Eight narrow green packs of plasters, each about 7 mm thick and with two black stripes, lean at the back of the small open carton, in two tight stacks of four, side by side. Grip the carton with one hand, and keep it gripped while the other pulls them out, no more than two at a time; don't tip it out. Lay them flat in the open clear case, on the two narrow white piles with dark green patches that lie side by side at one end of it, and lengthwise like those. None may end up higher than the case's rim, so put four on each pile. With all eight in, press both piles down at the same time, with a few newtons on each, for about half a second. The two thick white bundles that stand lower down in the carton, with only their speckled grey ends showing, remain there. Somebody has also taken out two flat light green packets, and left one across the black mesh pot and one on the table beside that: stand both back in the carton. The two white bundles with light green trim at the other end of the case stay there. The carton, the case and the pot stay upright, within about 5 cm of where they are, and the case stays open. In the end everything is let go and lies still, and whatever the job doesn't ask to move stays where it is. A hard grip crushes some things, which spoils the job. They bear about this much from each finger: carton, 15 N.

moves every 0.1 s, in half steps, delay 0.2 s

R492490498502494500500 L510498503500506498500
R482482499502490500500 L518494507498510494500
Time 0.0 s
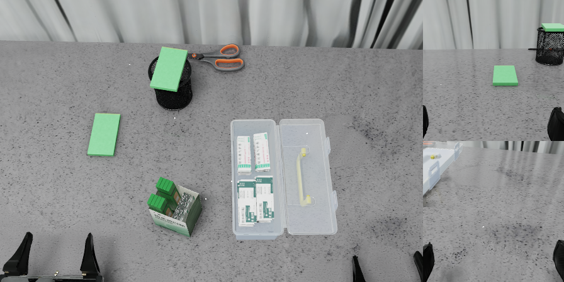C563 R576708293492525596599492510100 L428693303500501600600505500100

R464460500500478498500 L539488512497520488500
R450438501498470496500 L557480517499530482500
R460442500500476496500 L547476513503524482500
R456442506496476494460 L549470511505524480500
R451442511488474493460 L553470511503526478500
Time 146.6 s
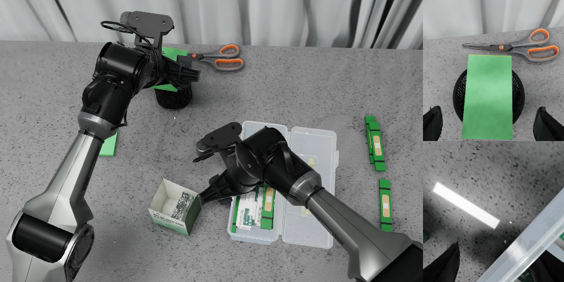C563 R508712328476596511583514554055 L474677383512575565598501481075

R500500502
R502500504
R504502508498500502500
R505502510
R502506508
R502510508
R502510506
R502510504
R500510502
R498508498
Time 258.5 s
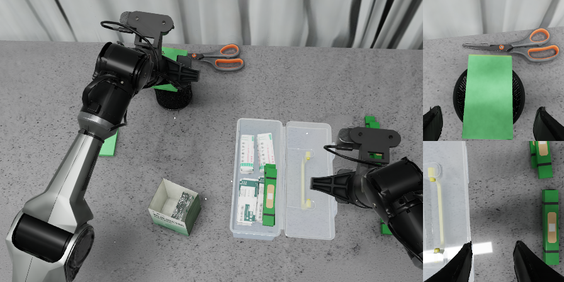C563 R564692318503593537599501490033 L473677383512575565598501481075

R558538501490498505500
R558544501490498505500
R536538504494498504500
R522546507496498504500
R514556507
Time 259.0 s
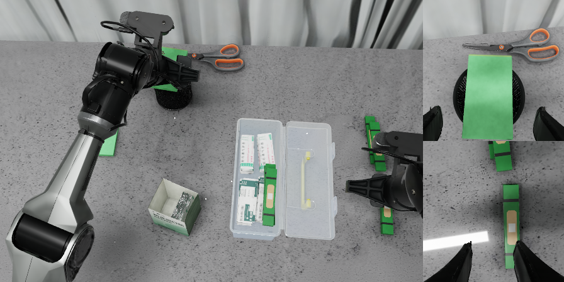C563 R578697317503595530599501488033 L473677383512575565598501481075

R506546508
R504546508
R505542510
R502540508
R498538508
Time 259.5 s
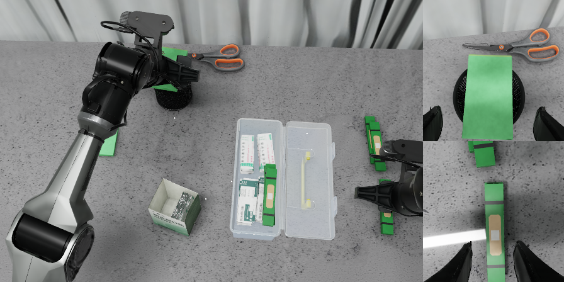C563 R583706317502596529599501489033 L473677383512575565598501481075

R494534508
R492528506
R490526507
R490524507
R488520507
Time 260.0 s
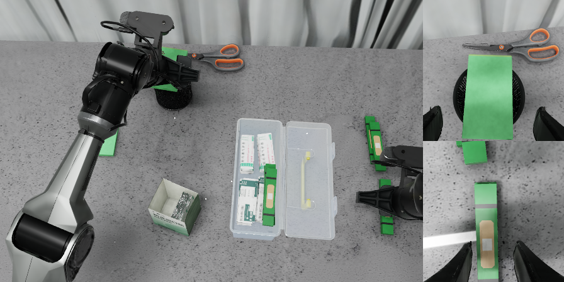C563 R585711317502596529599501489033 L473677383512575565598501481075

R488522507
R488524505
R488522505
R488518505
R488520505
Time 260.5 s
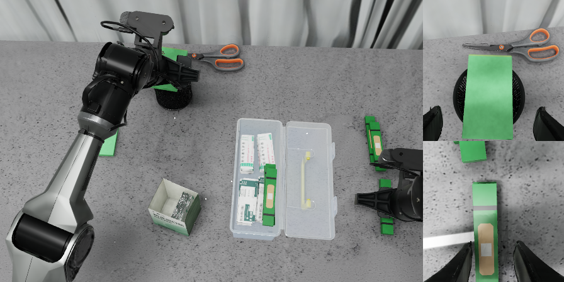C563 R585713317502596529599501489033 L473677383512575565598501481075

R488516505
R488512505
R488510505
R488510505
R488510505
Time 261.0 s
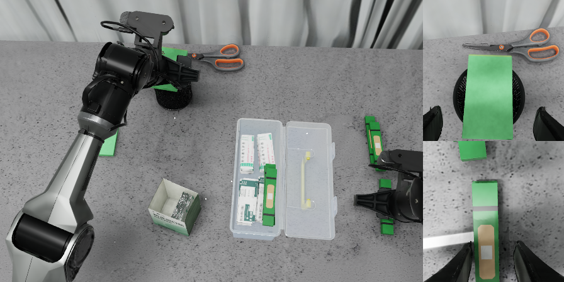C563 R585715317502596529599501489033 L473677383512575565598501481075

R490508505
R492504502
R494502500
hold
hold
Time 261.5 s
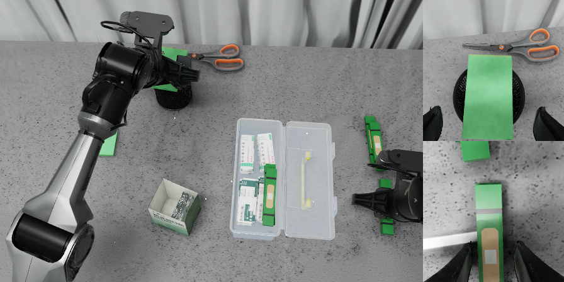C563 R584716318501596529599503489033 L473677383512575565598501481075

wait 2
R500498500500500500467
R500498500500500500467
R500498500500500500481
R500498500500500500482
R500498500500500500482
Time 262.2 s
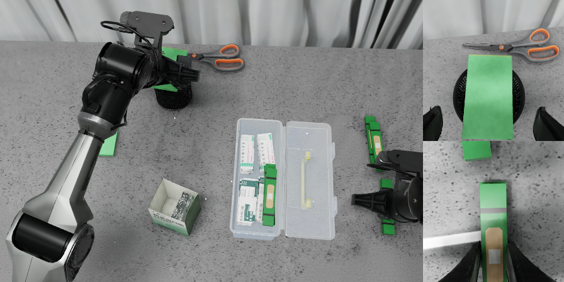C563 R584716317500596529599503489019 L473677383512575565598501481075

R500492500
R498484500
R498470500
R496454500
R490436503504500500490
R482424501
R468408500506500500490
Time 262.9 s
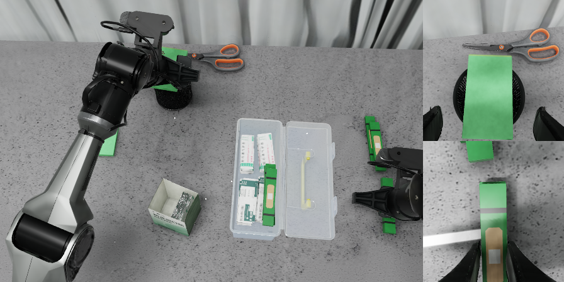C563 R583711318500596528599503489019 L473677383512575565598501481075

R460396498508500500490
R444402499512498497490
R432414498514500497490
R424436500516500495490
R424452502518502497490
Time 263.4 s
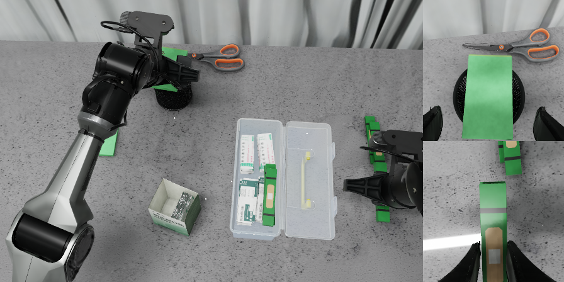C563 R572694318499594534600504492019 L473677383512575565598501481075

R436462503518504497490
R438466505520504497490
R434464510522502497490
R439464511520502497490
R435472516518502497490
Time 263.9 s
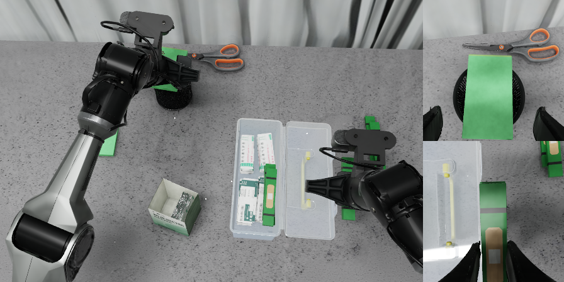C563 R555689317500591541600504493019 L473677383512575565598501481075

R429486516516504497490
R437494515514504495490
R437498515514504497490
R433498518514504497490
R435498520514504497490
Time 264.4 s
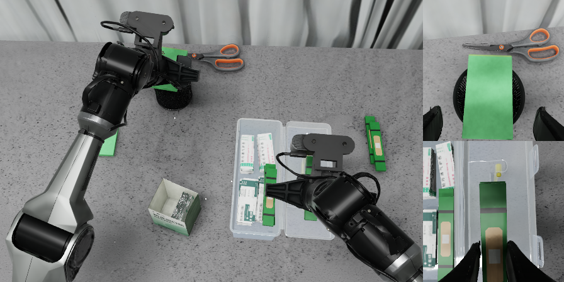C563 R539689317500588547600504493019 L473677383512575565598501481075

R431498520514502499490
R429498520514502499490
R435496520516502499490
R443504521508502500490
R451512521500502500490
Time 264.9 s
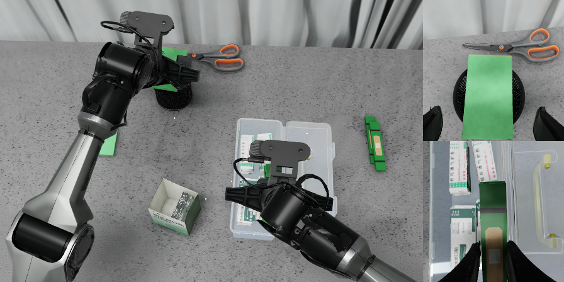C563 R523693317500587549600504493019 L473677383512575565598501481075

R469522520488500503490
R487530515480500505490
R503516512486500503490
R509512516488500503490
R509510516490500503490
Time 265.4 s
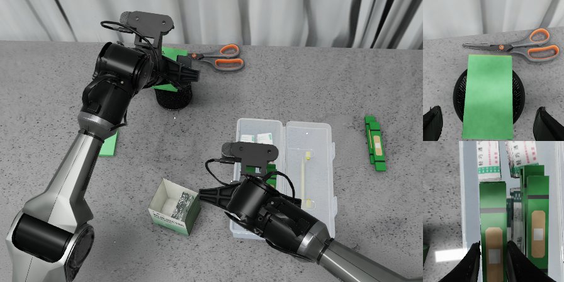C563 R515702318498593538600505492019 L473677383512575565598501481075

R509502516494500502490
R509502514496500502490
R509498514
R509498514500500500490
R511498511
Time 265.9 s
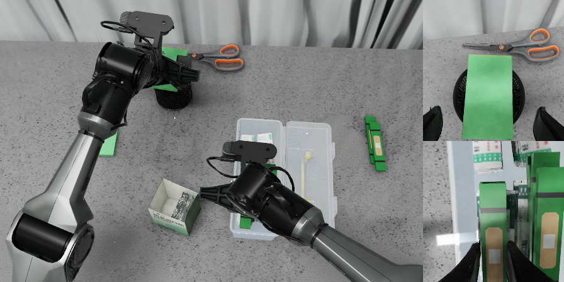C563 R514707318497596529599506491019 L473677383512575565598501481075

R513500509
R513498511
R513498509
R513498509
R513496509
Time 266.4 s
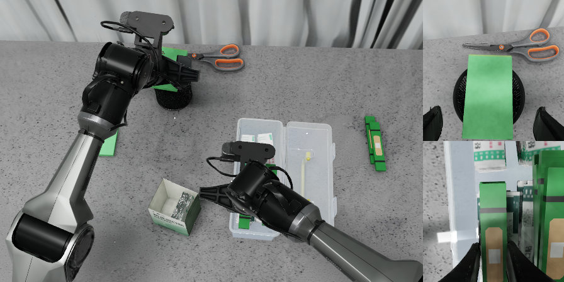C563 R514709319496596528599506492019 L473677383512575565598501481075

R514492507
R514490507
R514490507
R514490507
R512490507
R512490505
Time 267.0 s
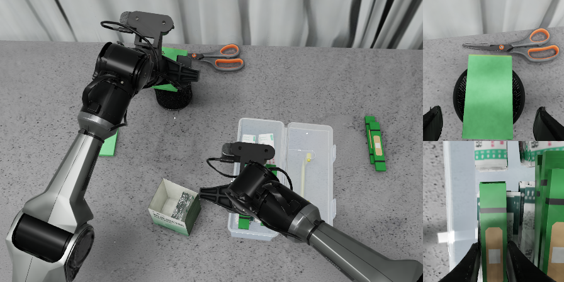C563 R514710319496596528599507492019 L473677383512575565598501481075

R510492503
R506494502
R502494500
hold
hold
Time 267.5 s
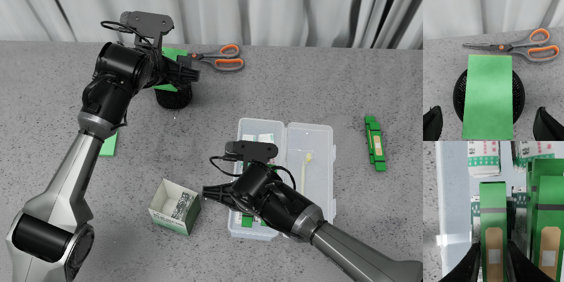C563 R516709320497595530599506491019 L473677383512575565598501481075

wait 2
R500500500500500502490
R500500500500500504490
R500500500500502506490
R498502500500502506490
R494502500500500506514
R494502500500500506505
R494502500
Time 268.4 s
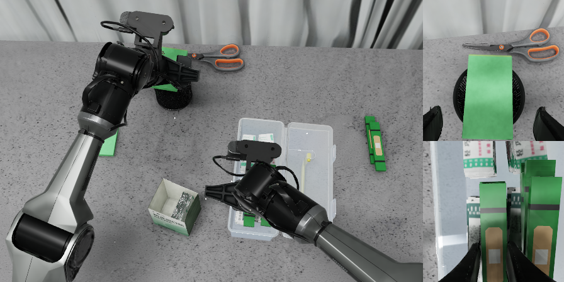C563 R516709320496595530599507491020 L473677383512575565598501481075

R496502500
hold
hold
hold
hold
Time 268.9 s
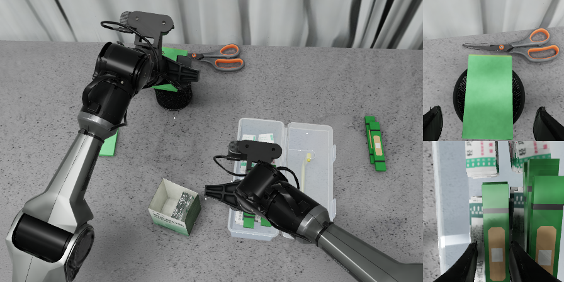C563 R516709320494595530599509490024 L473677383512575565598501481075

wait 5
R500496500
R500492500
R500486500502500498500
R502478498
R502470498504502496500
R502462500508500494500
R502462502510502493500
R502462500510500493500
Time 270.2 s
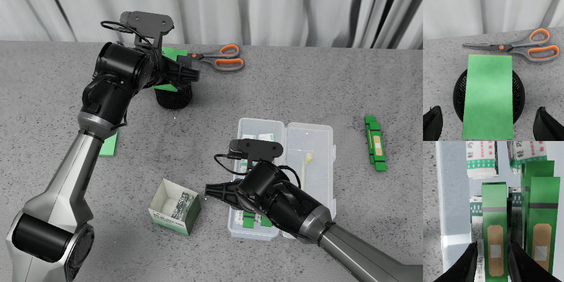C563 R516706320495595531599508490024 L473677383512575565598501481075

R502474500508502496500
R500482500506500496500
R500490500
R500492500
R500492502
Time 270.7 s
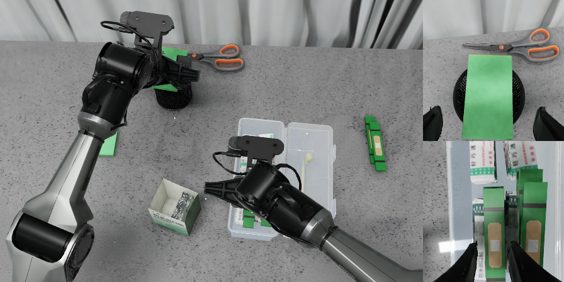C563 R516702320497594535599507491024 L473677383512575565598501481075

R500492502
R500494502
hold
hold
hold
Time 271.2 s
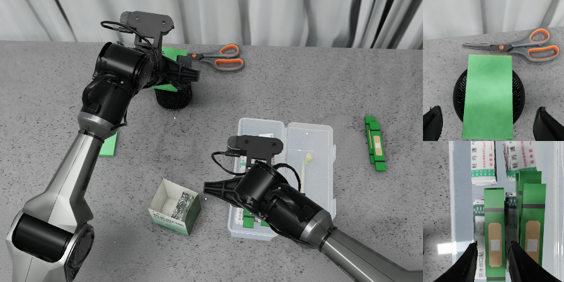C563 R516701320498593536599506491024 L473677383512575565598501481075

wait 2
R502490500506502500500
R504480500512502497500
R516462503522502495500
R528450506528502492500
R553454515520500493516
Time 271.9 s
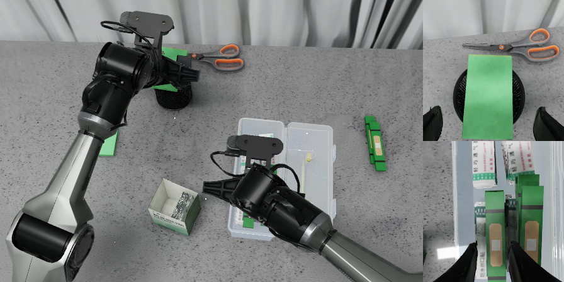C563 R516698320498591542599506491024 L473677383512575565598501481075

R571466522510498493516
R573478524504496494509
R580484528500496494500
R580486526496494494500
R578488526496494496500
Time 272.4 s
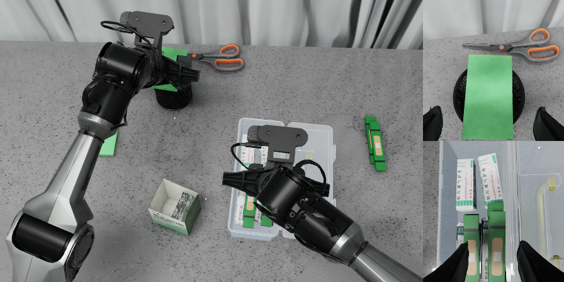C563 R528689324501587550600504492039 L473677383512575565598501481075

R580492528494492496500
R580496532494494496500
R574500530492494498500
R568510534492494500500
R566518540492494502500
